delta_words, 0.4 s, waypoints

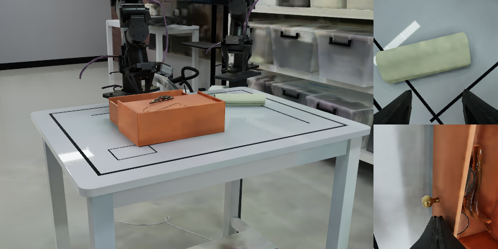R -125 293 1225, 17 95 -27, 46 -31 -83, 0. L 162 242 1412, -10 86 -50, -98 -1 19, 49. Camera 357, 0 30 95, 100 0 0

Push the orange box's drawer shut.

R right 25 down 1 near 55 tipnear 3 cw 1 L right 0 open 1
